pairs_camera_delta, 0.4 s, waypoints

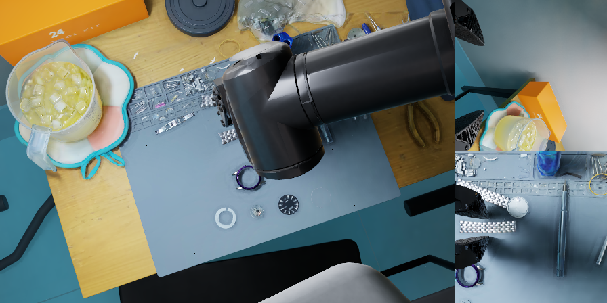R 29 -37 967, 0 16 99, 39 91 -15, 25. L -452 22 802, 16 -68 71, 97 22 -1, 92. Camera 962, 0 -16 -99

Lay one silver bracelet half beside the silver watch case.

R: position x=+0 y=+0 z=+0 rotation rx=+0.1 ry=+0.0 rz=+0.1 grip=-15
